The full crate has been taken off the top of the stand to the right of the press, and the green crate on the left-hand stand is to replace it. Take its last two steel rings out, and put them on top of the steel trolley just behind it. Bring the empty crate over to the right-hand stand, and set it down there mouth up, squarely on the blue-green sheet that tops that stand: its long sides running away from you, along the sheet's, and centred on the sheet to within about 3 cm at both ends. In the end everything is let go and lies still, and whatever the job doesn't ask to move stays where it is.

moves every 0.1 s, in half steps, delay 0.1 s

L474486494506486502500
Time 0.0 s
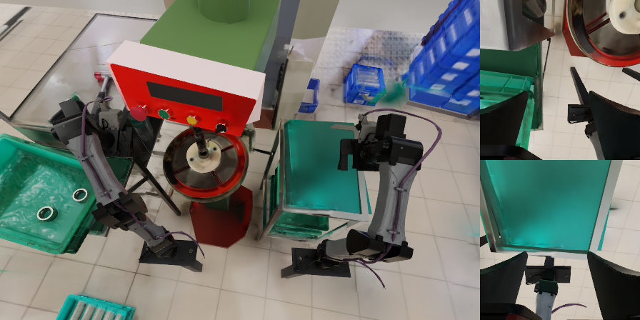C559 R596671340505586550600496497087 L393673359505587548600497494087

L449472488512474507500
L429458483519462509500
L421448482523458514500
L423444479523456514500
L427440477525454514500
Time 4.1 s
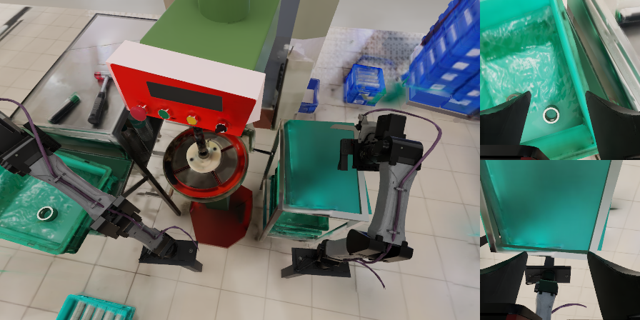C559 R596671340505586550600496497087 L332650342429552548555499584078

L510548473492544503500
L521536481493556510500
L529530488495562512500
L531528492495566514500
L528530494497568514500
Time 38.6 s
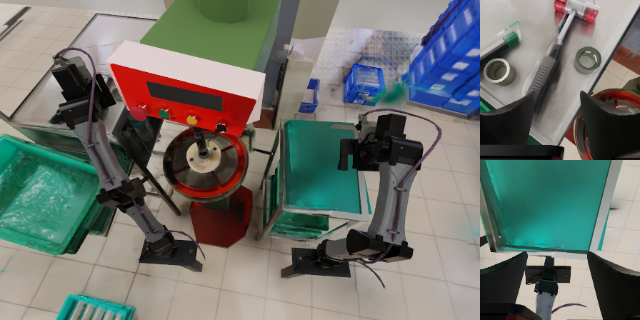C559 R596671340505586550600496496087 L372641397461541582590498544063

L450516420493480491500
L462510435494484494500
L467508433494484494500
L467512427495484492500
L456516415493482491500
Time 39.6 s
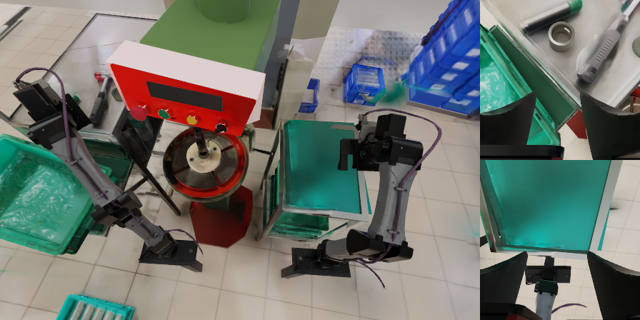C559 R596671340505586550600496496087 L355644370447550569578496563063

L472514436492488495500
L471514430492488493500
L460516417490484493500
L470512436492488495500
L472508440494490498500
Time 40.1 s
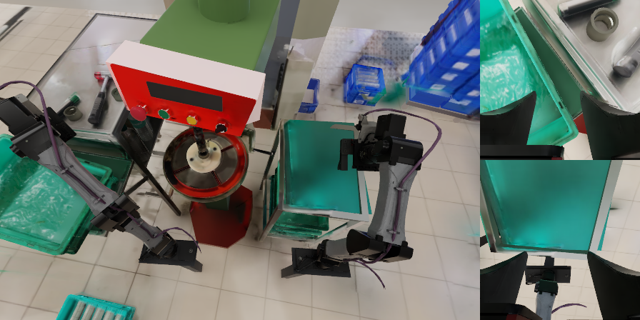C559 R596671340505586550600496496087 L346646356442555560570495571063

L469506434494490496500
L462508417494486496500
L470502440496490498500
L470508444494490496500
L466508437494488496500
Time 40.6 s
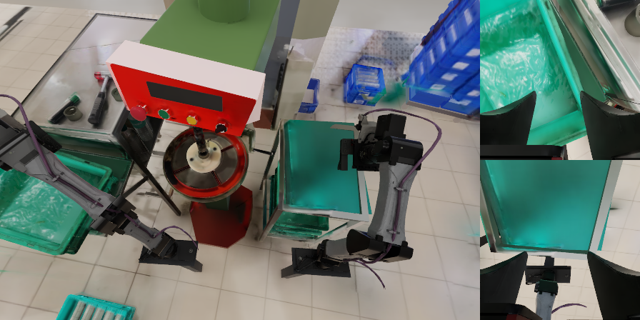C559 R596671340505586550600496496087 L340647343438558553563496577063

L449514426492484493500
L458520445492490493500
L456524447492490493500
L458524441493490491500
L451522424493486491500
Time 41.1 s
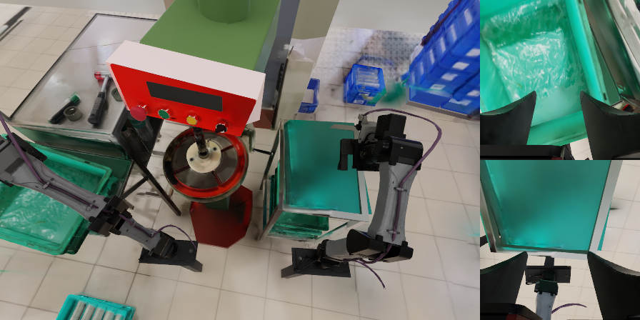C559 R596671340505586550600496496087 L333648329435561545555497583063

L460520447494490494500
L460526447494490494500
L460530441492488493500
L455536427493486491500
L453546425493486489500
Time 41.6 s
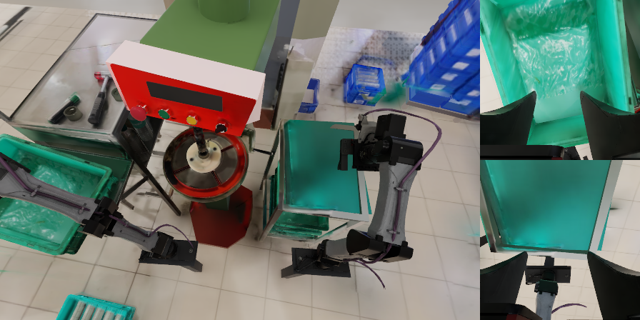C559 R596671340505586550600496496087 L325650316432564537547499588063

L453552427493486489500
L456554435493488489500
L460562435493488487500
L462562437493488489500
L466562439493488487500
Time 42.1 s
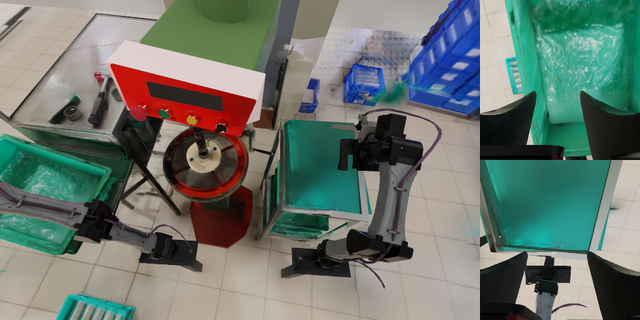C559 R596671340505586550600496496087 L316657302431567528538500593063

L483542457495492492500
L483534461494492494500
L485538463495492492500
L485536461494492494500
L485540463495492492500
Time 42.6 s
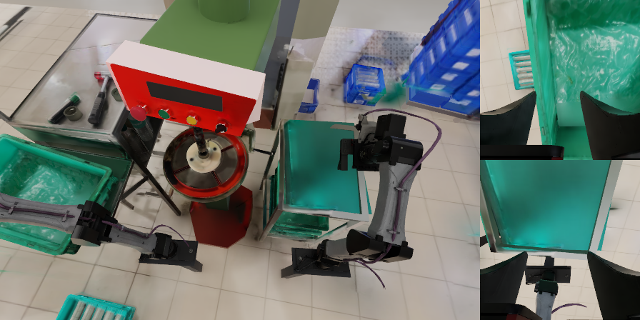C559 R596671340505586550600496496087 L312663295431569524533501594063

L488538465495492492500
L488532467496492494500
L488534469495492492500
L490532469495492492500
L490532471495494492500
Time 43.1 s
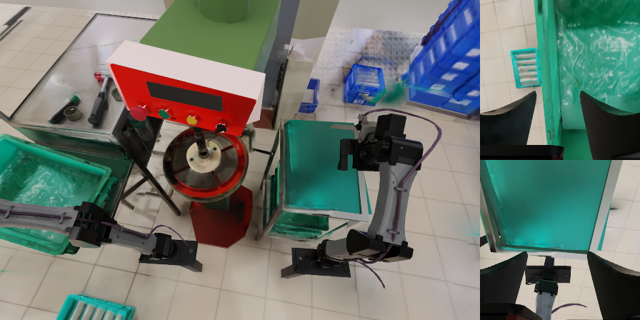C559 R596671340505586550600496496087 L310665291431569521531502595063

L490534471495494492500
L490534475497494492500
L491532479497494492500
L493532481497494492500
L493532483497496492500
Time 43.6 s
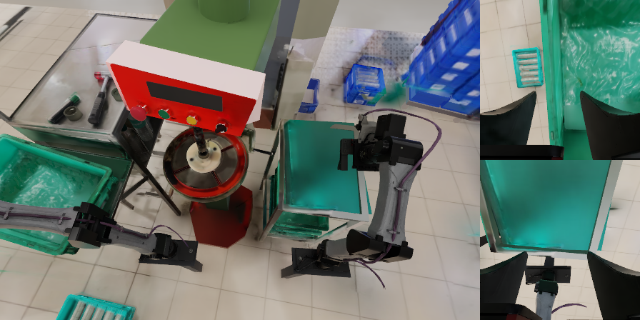C559 R596671340505586550600496496087 L309666290431569520530502595063

L495530484497496492500
L495528482497496492500
L495528482497496492500
L495528484497496492500
L495528484497496492500
L495528484497496492500
L495528484497494492500
L495528484497494492500
L495528484497494492500
L495528484497496492500
L495528484497496492500
L495528486497496492500
L495526488497496492500
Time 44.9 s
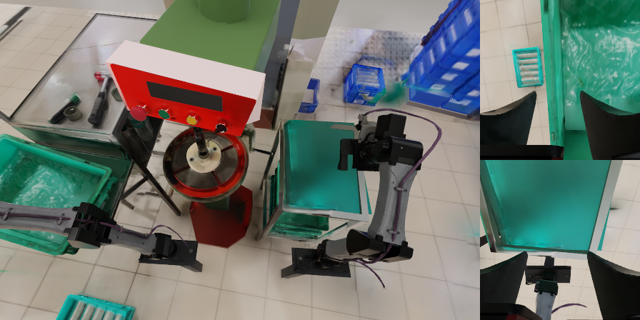C559 R596671340505586550600496496087 L309666289431570520530502595063

L497524488496496494500
L497524488498496494500
L499522488498496494500
L499514488498496496500
L499512488
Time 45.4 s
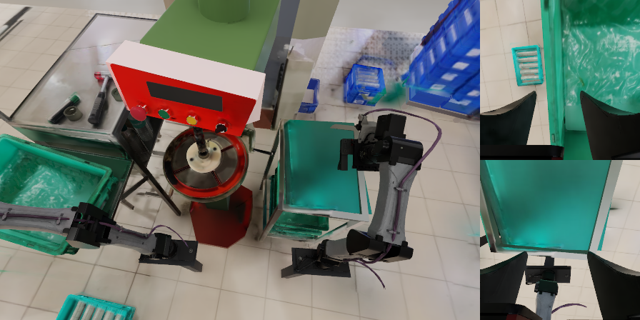C559 R596671340505586550600496496087 L309668289432571520530502595063

L499512488
L499512488
L499512488
L499512488
L499512488
L499510490
L499510492
L499510492
L499510492
L498510494
L498510494
L499510492
L500510494
L500510494
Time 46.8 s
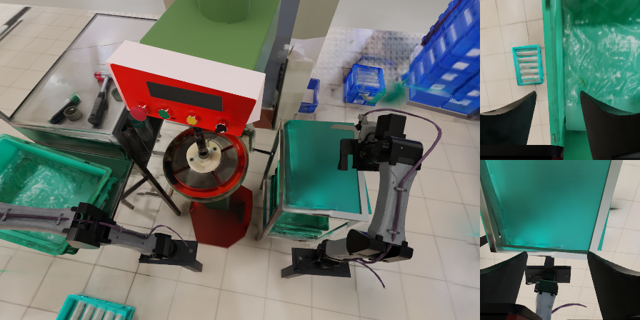C559 R596671340505586550600496496087 L309669289432571519529502596063

L501508492
L500506494
L500506494
L500506494
L490530495501498490500
L480556497501498482500
L472576500502496476500
L470578502502496476500
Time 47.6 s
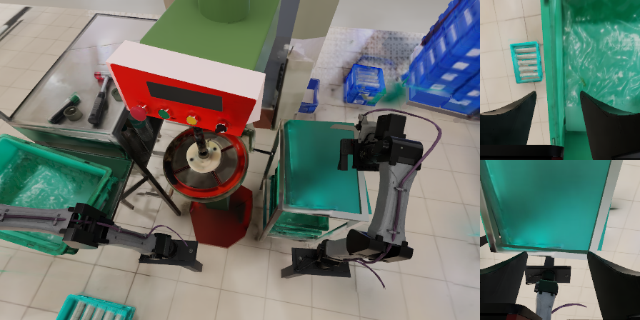C559 R596671340505586550600496496087 L307676289438576519529500596063

L480548503501496484500
L484530505501496490500
L486522505502496494500
L488526505502496494500
L490528505502496494500
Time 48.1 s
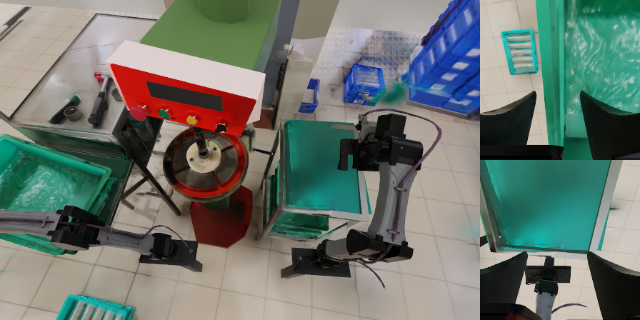C559 R596671340505586550600496496087 L304684288444581519528497596063

L492528505500496496500
L496532506500496494500
L502532506500496494500
L501522508
L505512508
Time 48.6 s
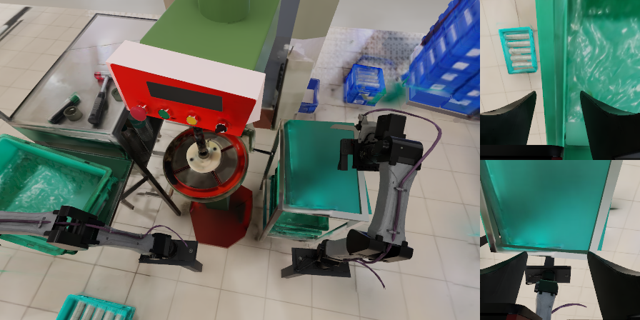C559 R596671340505586550600496496087 L301692288446582518527496596063

L508494507
L508482507
L508482505500498504460
L510482505500498504460
L510480505500498504460
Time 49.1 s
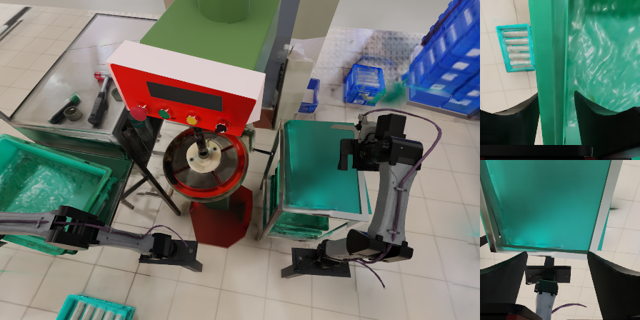C559 R596671340505586550600496496087 L301694289447583518527496596024

L510478505502498504476
L508478503500500504484
L506484500496500504486
L504484500494500504486
L504484500494500504486
L506486498502498502490
L508488497510496501490
L508488497510496503490
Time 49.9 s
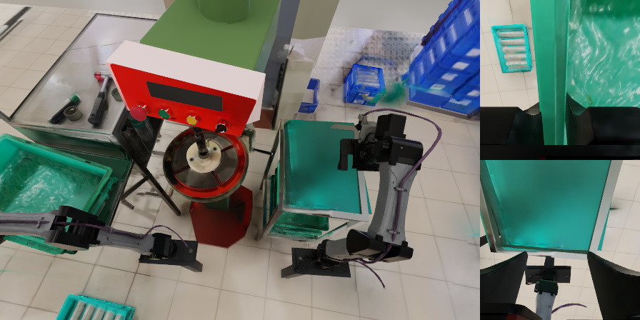C559 R596671340505586550600496496087 L302693290447582521526492596015

L508488501508498503490
L506482502
L506482502
L506480502
L506480502
L506480502
L506480502
L506480502
L506480502
L506480502
L506480502
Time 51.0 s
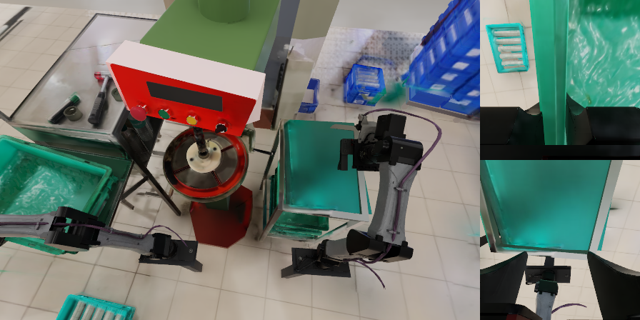C559 R596671340505586550600496496087 L302694289448582523526489596014

L504482502
L504482502
L502482504
L502482504
L504476504504498504490
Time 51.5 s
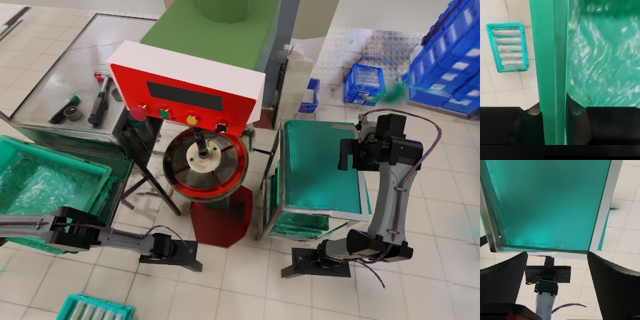C559 R596671340505586550600496496087 L303694289448582523525489596014

L506464506510496505490
L507458509512496505490
L507458509512496505490
L501460508511496509490
L497458510511498509490
L497460510511498509490
L497458510511498511490
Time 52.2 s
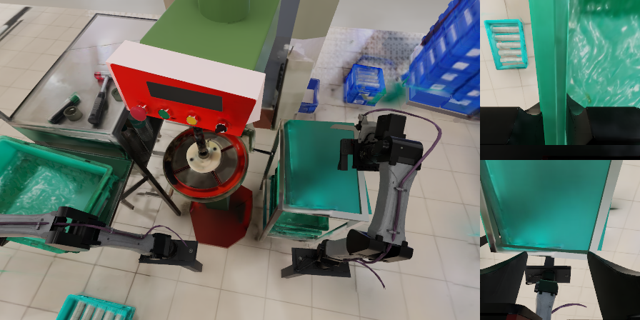C559 R596671340505586550600496496087 L304694289449583523524489596014

L497460510511498511490
L497460510511498509490
L497460510511498509490
L497460510511498511490
L497460510511498511490
L497460510511498509490
L497460510511498509490
L497460510511498511490
L497460510511498511490
L500500500500500500490
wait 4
L498482506508498507490
L497466510513498511490
L497466510513498511490
L497466510513498509490
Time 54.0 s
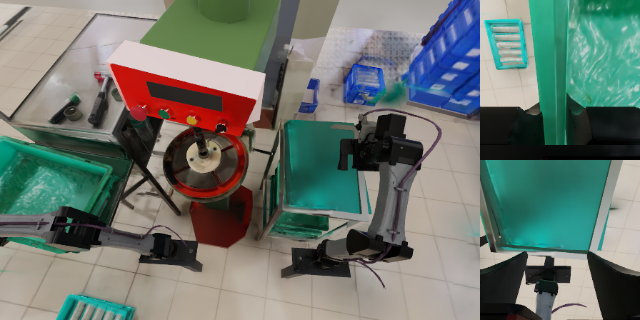C559 R596671340505586550600496496087 L304694289449583523524488596014

L497466510511498509490
L497466512511498509490
L497466510511498509490
L497466512511498509490
L497466510511498509490
L497466510511498509490
L497466510511498509490
L497466512511498509490
L497466510511498509490
L497466510511498509490
L497466510511498509490
L497464512511498509490
L497460510511498509490
L497458510511498509490
L495458512511498509490
L495460514511500509490
L495464518513500509490
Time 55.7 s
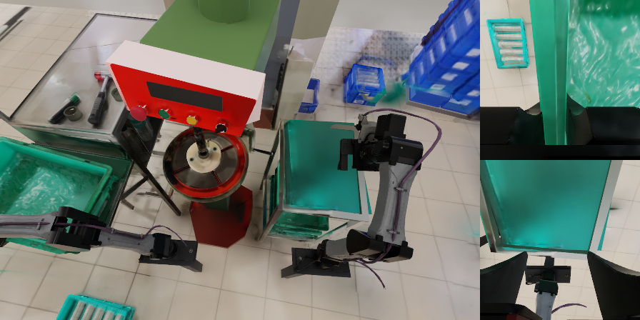C559 R596671340505586550600496496087 L304693288448583521523490597014

L494468522516502507490
L494468522516502507490
L494468522516502507490
L494470524516502507490
L494472524516502507490
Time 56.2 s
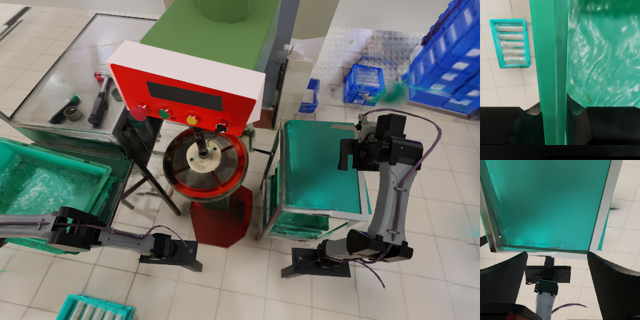C559 R596671340505586550600496496087 L304692287448583520522491597014

L494472524516502507490
L494472524516502507490
L494472526516502507490
L494472524516502507490
L494472524516502507490
L494472524516502507490
L495470520516502507490
L497468514516502507490
L497474516516504505490
L499482520516504503490
L498486526516506503490
L496490530516506503490
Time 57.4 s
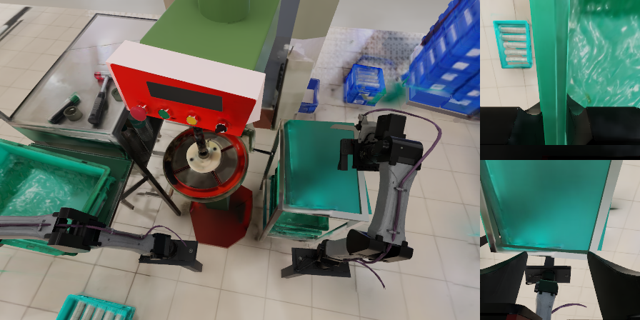C559 R596671340505586550600496496087 L304689285446582519521492597014

L496490530516506503490
L496490530516506503490
L496490530516506503490
L496490530516506503490
L498490530516506503490
L498490528516506503490
L500492522512506501490
L503494518510504501490
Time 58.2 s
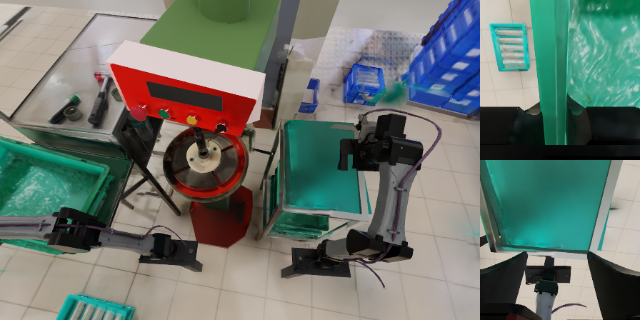C559 R596671340505586550600496496087 L304689286445581522522489597014

L501494516508504501490
L501494514508504501490
L501494514508504501490
L501494514508504501490
L501494514508502501490
L501494514508502501490
L501496512506502500490
L501496510
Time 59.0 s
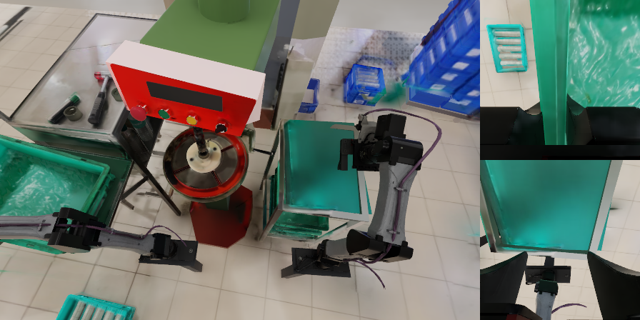C559 R596671340505586550600496496087 L304689287445580523523487597014

L501496510
L501496510
L501496510
L501496510
L501496510
L501496510
L501496510
L501496508
L502496506
L502498504
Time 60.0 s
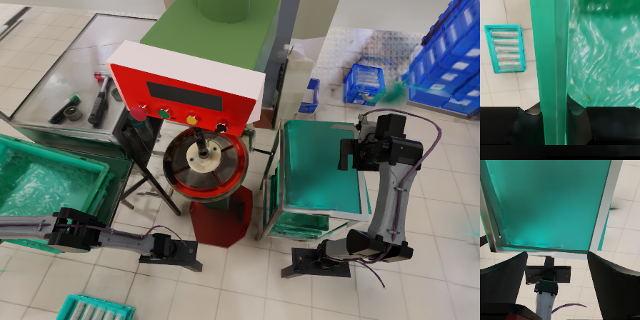C559 R596671340505586550600496496087 L304688288445580525523486596014

L502498504
L502498502
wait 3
L513484509502498500490
L527470516504494498490
L541454521504490498490
L550434528504488500490
L563418514497486508490
L575408495493486516490
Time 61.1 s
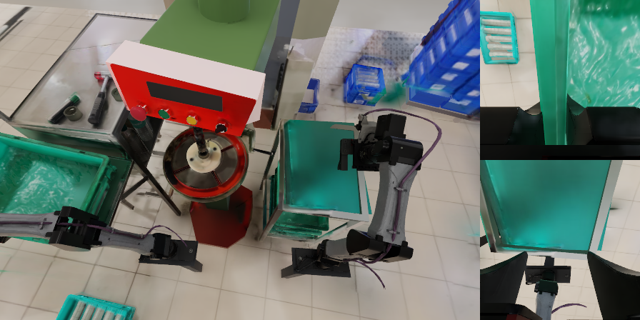C559 R596671340505586550600496496087 L309688291450583525518481597014

L588412478489486515490
L572442477489490507490
L570468475488488501490
L570490471488484497490
L579492465484480495490
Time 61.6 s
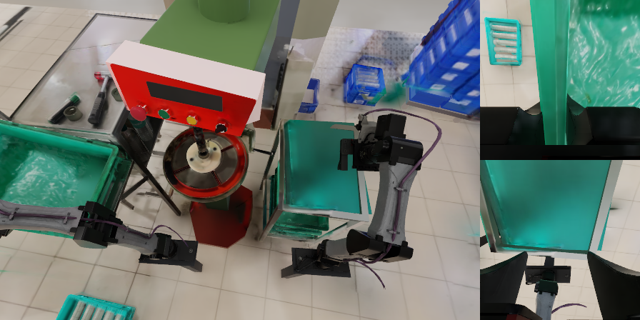C559 R596671340505586550600496496087 L323672291442578521515484598014

L563486466486482499490
L566478471488482503490
L574482473490480503490
L584484470488478501490
L564490470488480501490
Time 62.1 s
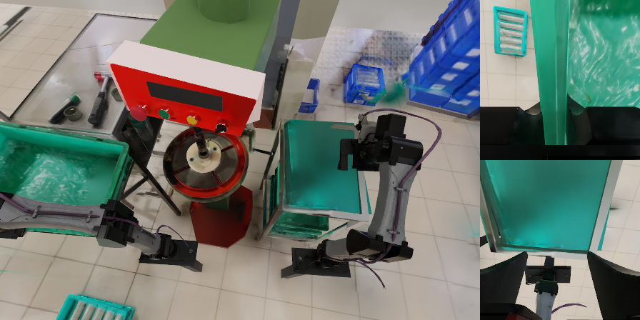C559 R596671340505586550600496496087 L337667288440579513507488599014

L562494472488480501490
L564500474490476501490
L576504471488472501490
L560504474488476501490
L560502476490476503490
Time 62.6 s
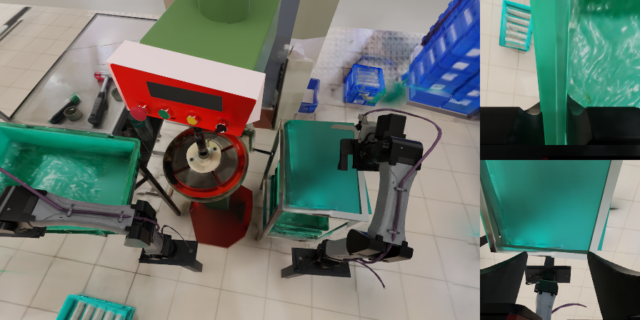C559 R596671340505586550600496496087 L354663285436576506498490599014

L560506476492474503490
L570512475494470502490
L552512474492474501490
L550512475494474504490
L550518477496474504490
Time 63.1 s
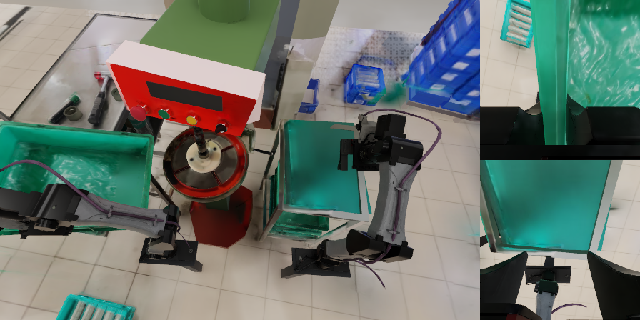C559 R596671340505586550600496496087 L370661285432573502491488599014

L560524476496470504490
L542520475494474502490
R486490499506500500500 L538522477498476504490
R472478498514498501500 L535526480502476506490
R460468495520498499500 L547534483504476504490
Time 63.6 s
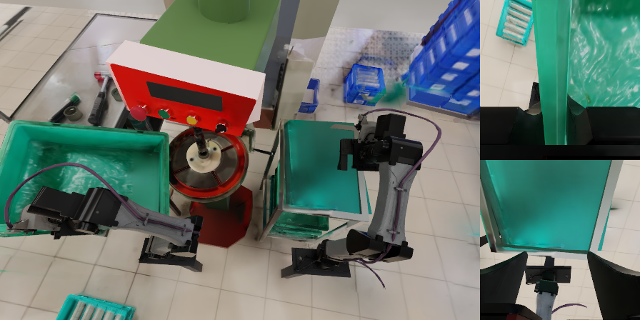C559 R595670341505586551600496497087 L386663286428569503487483598014

R469472490518500499500 L531526482502478504490
R467472488516502499494 L525530484506482504490
R465474491518502501494 L521534487512484507490
R460472493518502501500 L523540494514488505490
R455464487524502502500 L526542506522502504490
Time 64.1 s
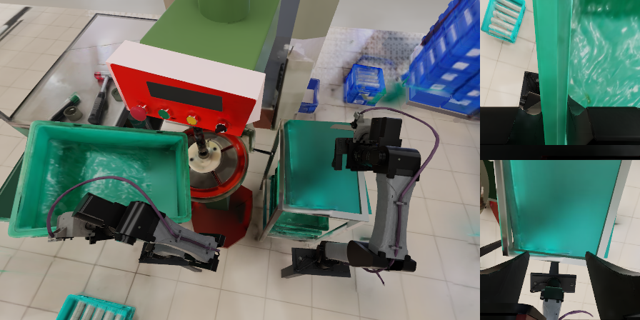C559 R587664341502578562600497500082 L401669287424565510490472596014

R447456486528504500500 L525546514526510500490
R443452486530504500494 L519548515526510494490
R445452486530506500494 L511544515525506492490
R451454488530510500493 L503536518523508488490
R453456491530512500500 L504534524521512485490
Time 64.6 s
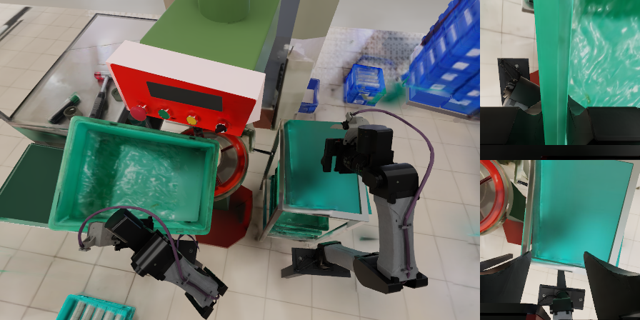C559 R572654339497563577600497506076 L414680293433561542512454588015

R457454491532512500495 L508530529519516483490
R458454493532514500500 L510530529517516481490
R484470495522516500500 L512526527514518479490
R508486501512518499500 L516524527512520479490
R520494503506516498500 L518522525508520476490
